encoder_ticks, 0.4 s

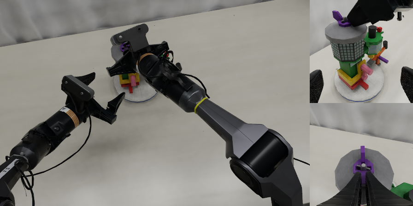R joints 32 120 -103 -21 30 28, 503 10 217, 72 29 -62, 37 -93 -1, 4. L joints -15 103 -49 48 -37 -31, 422 81 185, 69 -64 -34, -68 -73 -1, 93. Camera -6 9 986, 42 -5 -91, -13 -99 0
2409,3413,879,1805,2384,2370,4,1875,3214,1488,2591,1632,1695,93

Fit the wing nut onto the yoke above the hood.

2324,3409,882,2226,2363,1817,0,1875,3214,1488,2591,1632,1695,93
